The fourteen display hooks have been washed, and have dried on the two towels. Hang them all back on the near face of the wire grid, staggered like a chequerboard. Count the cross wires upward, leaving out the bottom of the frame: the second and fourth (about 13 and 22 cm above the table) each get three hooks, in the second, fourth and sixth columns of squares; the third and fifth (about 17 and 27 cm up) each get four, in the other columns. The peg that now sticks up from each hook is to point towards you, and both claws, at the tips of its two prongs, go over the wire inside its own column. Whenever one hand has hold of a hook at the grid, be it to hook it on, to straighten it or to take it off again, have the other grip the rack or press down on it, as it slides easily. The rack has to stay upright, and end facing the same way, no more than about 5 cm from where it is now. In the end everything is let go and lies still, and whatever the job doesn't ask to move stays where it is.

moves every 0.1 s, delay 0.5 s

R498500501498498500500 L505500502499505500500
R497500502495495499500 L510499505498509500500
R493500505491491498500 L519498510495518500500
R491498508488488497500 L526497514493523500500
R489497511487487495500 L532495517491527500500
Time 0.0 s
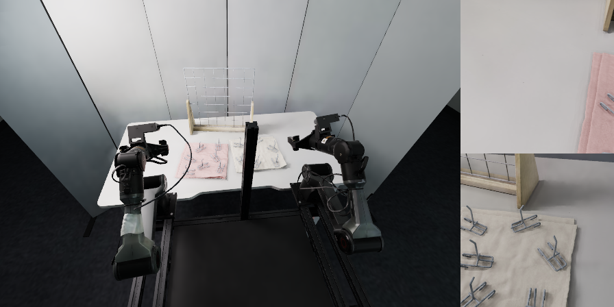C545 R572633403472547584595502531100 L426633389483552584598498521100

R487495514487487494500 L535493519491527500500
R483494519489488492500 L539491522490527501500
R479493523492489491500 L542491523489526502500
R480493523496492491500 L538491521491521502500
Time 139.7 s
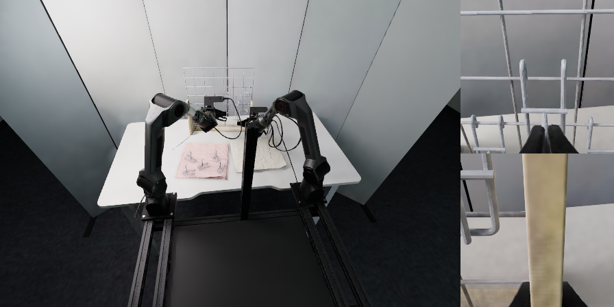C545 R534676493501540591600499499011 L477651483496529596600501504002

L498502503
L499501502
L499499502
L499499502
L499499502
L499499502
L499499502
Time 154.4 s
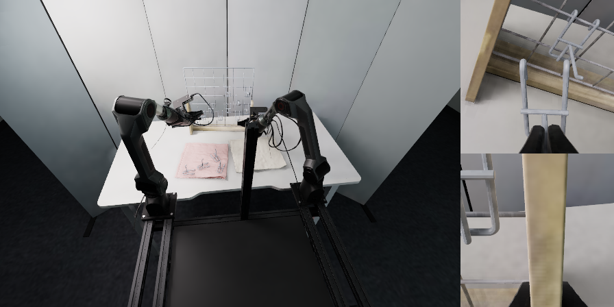C545 R534676493501540591600499499011 L454656469511555583594468509002

L496496523506497506499
L496499514503497502499
L495500508502497501499
L494500504502497501499
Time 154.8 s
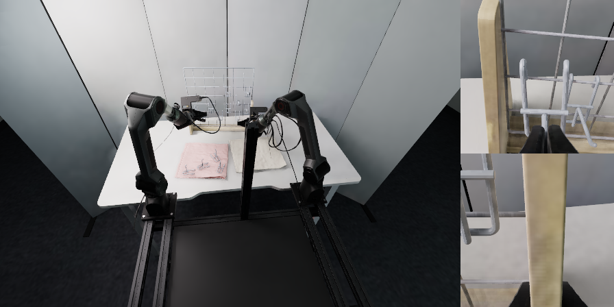C545 R534676493501540591600499499011 L454653480500540592600495502002

L494500503502497500499
L494500503502497500499
L494500503502497500499
L494500503502497500499
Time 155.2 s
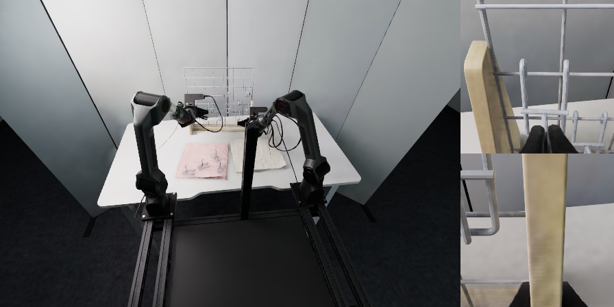C545 R534676493501540591600499499011 L455652485498537593600500502002

L495500502502497500499
L495500502502497500499
L495500502
L496500502
L496500502
L496500501
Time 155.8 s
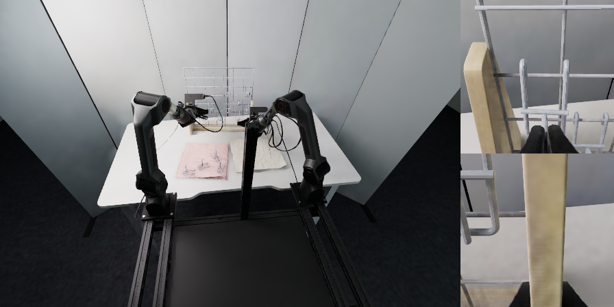C545 R534676493501540591600499499011 L455652485498537593600500502002

L496500501
L497500501
L496500501
L496500501
L496500502
L497500501
L497500501
L496503506
L494506511500498500499
L495507512
L495506511
L497505508
L498504507
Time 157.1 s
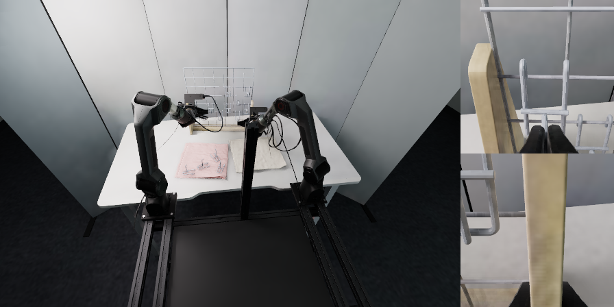C545 R534676493501540591600499499011 L454652485497536593600500503002

L498504506
L498505507
L498509504499499500499
L498513502498499501499
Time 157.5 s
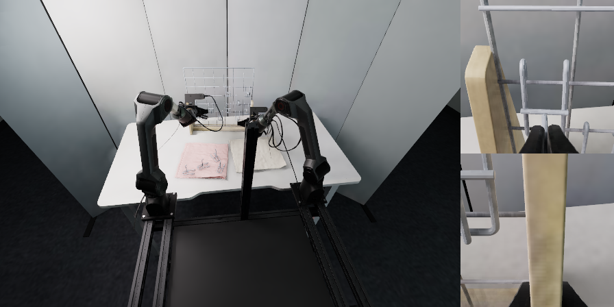C545 R534676493501540591600499499011 L454654489496536593600500504002

L498511501
L498512500498499501499
L498511499498499501499
L498512499497499501499
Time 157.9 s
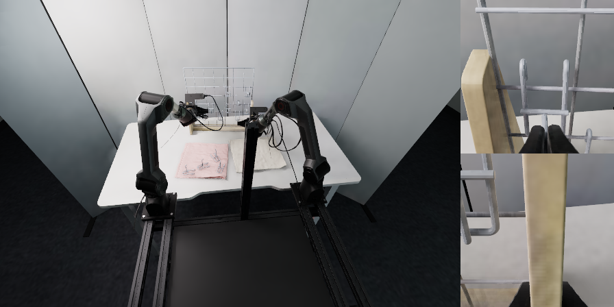C545 R534676493501540591600499499011 L454655490496536593600500505002

L498508499498499501499
L498504498499499500499
L498505498
L498505498
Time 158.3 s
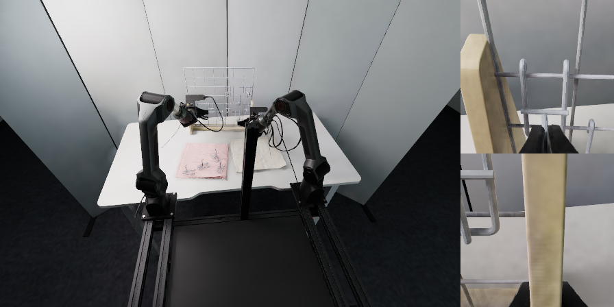C545 R534676493501540591600499499011 L454657490496537593600500505002

L497505498
L497505498
L497505498
L498505498
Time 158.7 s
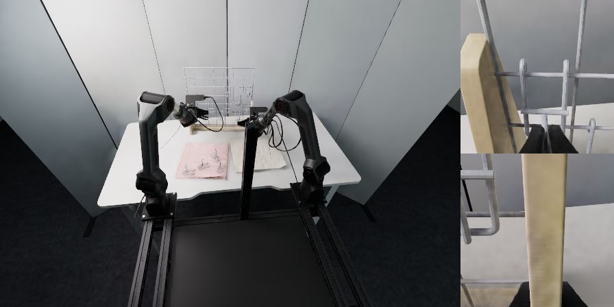C545 R534676493501540591600499499011 L454657490495538593600501505002

L498505498
L498505498
L498505498
L498505498
L498505498
L498505499
L498504499
L498504499
L498504499
L498504499
L499504498
L499504498
L499504499
L498504499
L499504499
L499504499499500500529
L499504499499500500529
L499504499499500500520
L500502499
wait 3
L500500493
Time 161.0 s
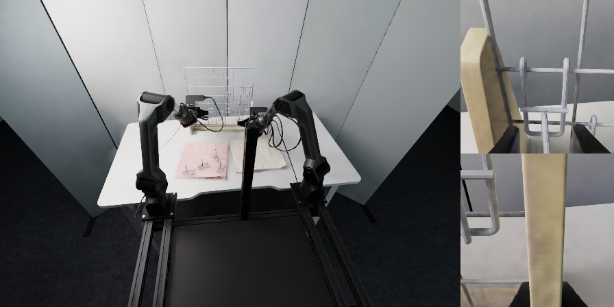C545 R534676493501540591600499499011 L453658490495538592600501505030

L500499486
L500495474
L501487466502500498500
L509488461496502488500
L516494459490503479500
L524502462483504473500
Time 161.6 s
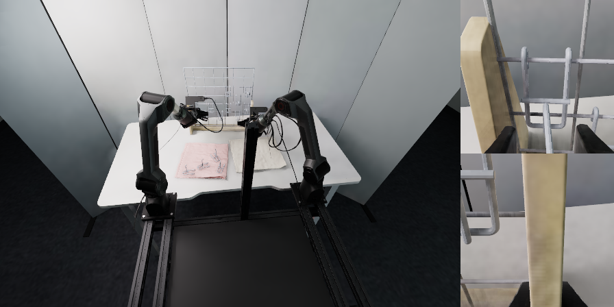C545 R534676493501540591600499499011 L453660488495541591600501505030

L528509465478504471500
L530513467474503473500
L528514467471501476500
L528511471472500481500
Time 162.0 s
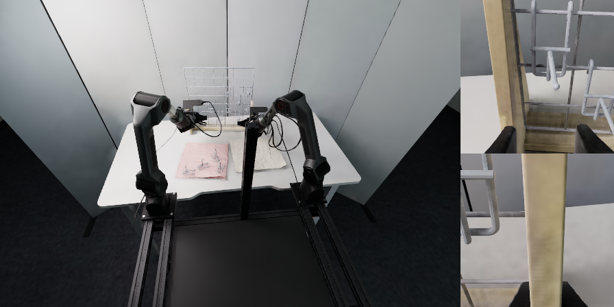C545 R534676493501540591600499499011 L454659475499546589599491506030

L520504480479499488500
L519504479477497490500
L522506475472495495500
L527510469467494498500
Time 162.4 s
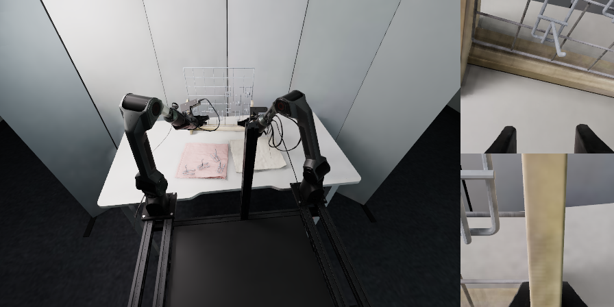C545 R534676493501540591600499499011 L463665463518567572592462512030

L528515464464492505500
L526518462464491511500
L522516466469491516500
L518514470475491520500
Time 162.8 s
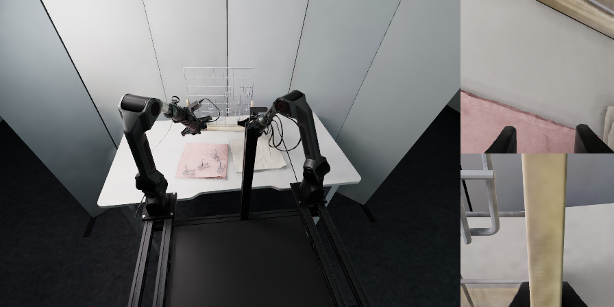C545 R534676493501540591600499499011 L469667456527581552585455528030

L513511476482492520500
L510508480487493519500
L507504486492495516500
L505502490494497513500
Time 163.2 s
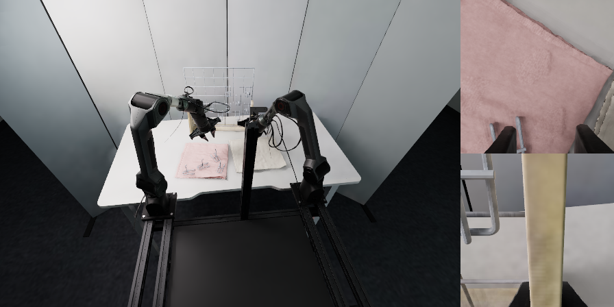C545 R534676493501540591600499499011 L479673445517597518583477550030

L501500494497499509500
L499499498499500505500
L498498500
L499497501
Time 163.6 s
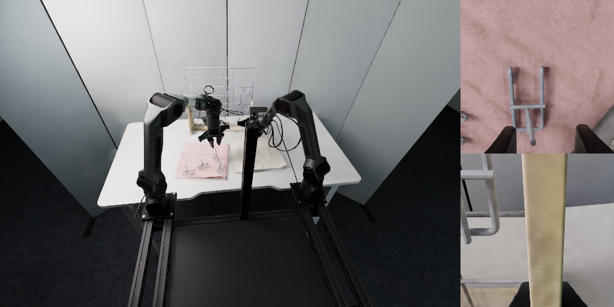C545 R534676493501540591600499499011 L484677438497600501581502559030

L499497501
L499497501
L499497501
L499497501
